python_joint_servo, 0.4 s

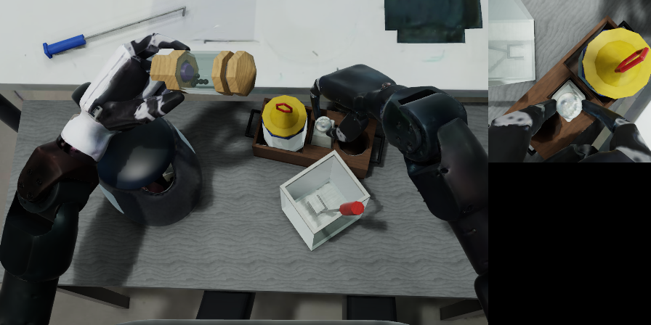R joints -41 -15 23 12 -42 5 51, 487 -40 5, -19 26 -95, 82 57 0, 22, tips 0 100 167, -3 145 180, -10 98 117, -31 99 119, -48 100 120. L joints -25 26 -8 -9 -48 12 -16, 431 127 281, -20 -90 40, 96 -11 24, 41, tips -8 106 159, -6 171 167, 8 110 110, 33 113 109, 41 115 111. Camera 148 -3 849, 31 9 -95, 5 -100 -8
right.servo_j([-0.712, -0.260, 0.397, 0.208, -0.741, 0.085, 0.890])
right.gripper.move(0.022)
right.move_thumb(0.000, 0.100, 0.167)
right.move_index(-0.003, 0.145, 0.180)
right.move_middle(-0.010, 0.098, 0.117)
right.move_ring(-0.031, 0.099, 0.119)
right.move_little(-0.048, 0.100, 0.120)
left.servo_j([-0.429, 0.462, -0.138, -0.164, -0.835, 0.203, -0.272])
left.gripper.move(0.041)
left.move_thumb(-0.008, 0.106, 0.159)
left.move_index(-0.006, 0.171, 0.167)
left.move_middle(0.008, 0.110, 0.110)
left.move_ring(0.033, 0.113, 0.109)
left.move_little(0.041, 0.115, 0.111)

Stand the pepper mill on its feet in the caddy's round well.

right.servo_j([-0.698, -0.252, 0.397, 0.243, -0.745, 0.060, 0.852])
right.gripper.move(0.000)
left.gripper.move(0.000)
